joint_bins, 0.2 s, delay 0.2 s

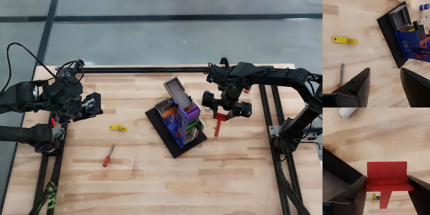R joints -35 94 56 -54 -19 68, 104 -215 74, -28 17 -94, -25 -96 -10, 43. L joints 16 48 51 -57 1 -77, 58 240 220, 15 -57 -81, 1 -81 58, 33. Camera -310 11 1041, 43 1 -90, 0 -100 -1

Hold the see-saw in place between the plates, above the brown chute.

132 107 138 123 136 125 0 128 128 128 128 128 128 104
